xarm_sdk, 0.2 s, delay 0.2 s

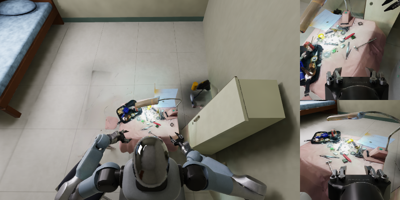R 355 -183 153, 76 37 -53, 46 -89 4, 53. L 353 174 155, 38 -52 -76, -88 -46 -12, 69. Camera -83 -2 1435, 52 0 -85, -2 -100 -1
right.set_servo_cartesian([354.8, -183.0, 152.6, 176.2, -57.7, 30.4])
right.set_gripper_position(431)
left.set_servo_cartesian([352.7, 174.2, 155.1, -170.8, -39.6, -68.1])
left.set_gripper_position(563)

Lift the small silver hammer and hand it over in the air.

right.set_servo_cartesian([343.1, -182.4, 136.8, 174.4, -58.1, 35.2])
right.set_gripper_position(248)
left.set_servo_cartesian([379.6, 119.3, 137.1, -170.7, -33.6, -84.9])
left.set_gripper_position(330)
